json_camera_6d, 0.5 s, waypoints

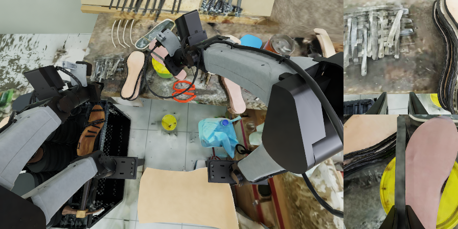R -17 -203 549, -51 -18 84, 62 -75 22, 9. L -290 -116 558, 15 -47 87, 99 9 -12, 22. Camera 586, -4 -28 -96
{"right": {"position": [-0.017, -0.203, 0.549], "rotation": [-0.594, -0.636, -0.493, 0.622, -0.752, 0.220], "gripper": 0.009}, "left": {"position": [-0.290, -0.116, 0.558], "rotation": [0.026, -0.875, -0.483, 0.989, 0.094, -0.118], "gripper": 0.022}}

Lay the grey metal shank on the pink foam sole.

{"right": {"position": [-0.021, -0.232, 0.556], "rotation": [-0.505, -0.705, -0.498, 0.742, -0.649, 0.166], "gripper": 0.003}, "left": {"position": [-0.339, -0.114, 0.598], "rotation": [0.008, -0.856, -0.517, 0.997, 0.044, -0.057], "gripper": 0.022}}
